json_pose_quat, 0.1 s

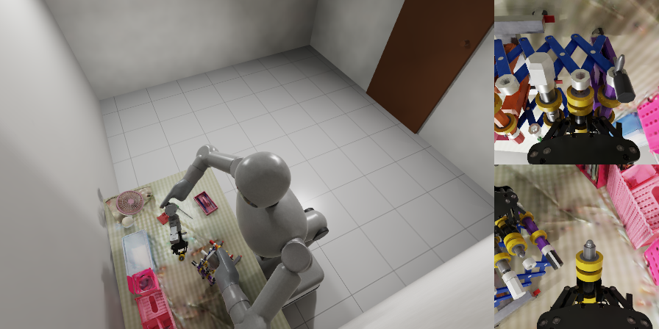R 424 -138 187, 13 75 -64, 98 -18 -1, 13. L 311 -27 153, 14 -27 -95, 90 44 0, 12. Camera 327 463 1615, -26 -56 -79, -90 43 0
{"right": {"position": [0.424, -0.138, 0.187], "rotation": [0.272, -0.697, -0.580, -0.322], "gripper": 0.013}, "left": {"position": [0.311, -0.027, 0.153], "rotation": [0.132, 0.524, 0.838, -0.081], "gripper": 0.012}}

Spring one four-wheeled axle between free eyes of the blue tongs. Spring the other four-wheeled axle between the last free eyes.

{"right": {"gripper": 0.000}, "left": {"position": [0.310, -0.023, 0.150], "rotation": [0.118, 0.524, 0.840, -0.073], "gripper": 0.000}}
